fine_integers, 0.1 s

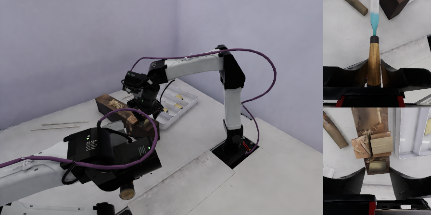R 260 -20 127, 41 3 -91, 11 -99 1, 70. L 60 179 171, 63 -35 -69, -37 -92 13, 33. Camera -251 274 633, 65 -47 -60, -59 -81 0
26041,-1969,12712,-30583,-1761,-6505,7018,6006,17930,17099,26279,-4412,10808,3298

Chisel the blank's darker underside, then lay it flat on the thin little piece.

26027,-1986,12707,-30592,-1763,-6497,6644,6006,17937,17114,26276,-4420,10814,2202
